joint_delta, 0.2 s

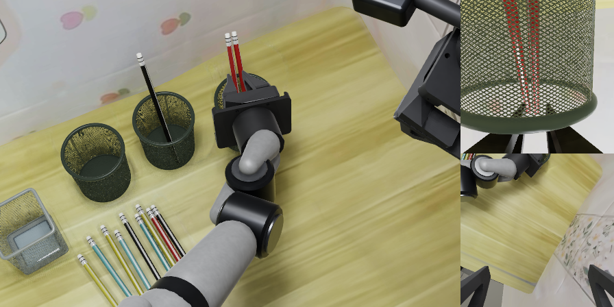R joints -105 54 -79 -105 106 71 12, 397 -150 412, 31 1 -95, 62 -76 20, 89. L joints -45 1 -80 -51 -111 20 -40, 628 -53 121, 95 -9 -31, 9 100 0, 18. Camera 189 111 872, 40 -14 -90, -33 -94 0

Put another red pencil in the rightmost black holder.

R502505499495496498498501 L454576458354562467440501
